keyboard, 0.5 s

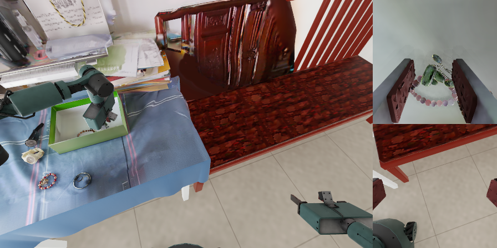R 408 623 143, -3 77 63, 100 2 2, 86. L -345 625 451, -17 98 3, -18 0 -98, 30. Base. Camera 653, 0 81 58, 100 0 0

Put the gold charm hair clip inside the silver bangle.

L> a2 r40 s10 e1 x1 B 0 0 -0.1
